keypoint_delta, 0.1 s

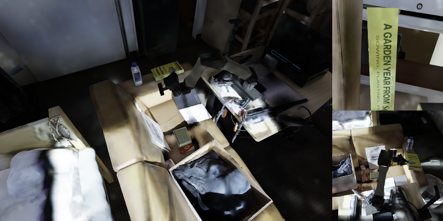R 55 887 956, -29 14 95, -16 -98 9, 26. Camera 877, 0 81 59, 100 0 0

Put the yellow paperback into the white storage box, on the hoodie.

R520462465468479491477530487
